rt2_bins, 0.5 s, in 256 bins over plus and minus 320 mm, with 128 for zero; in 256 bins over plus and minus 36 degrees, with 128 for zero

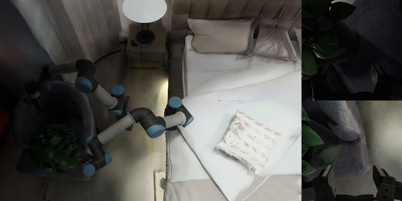R -629 288 711, 23 37 -90, -3 -92 -38, 55. L -349 785 751, -50 -22 -83, 37 82 -44, 55. Camera -804 -236 2303, 45 11 -89, 23 -97 0

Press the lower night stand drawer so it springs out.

0 150 119 110 85 184 133 90 184 132 146 155 169 94 89
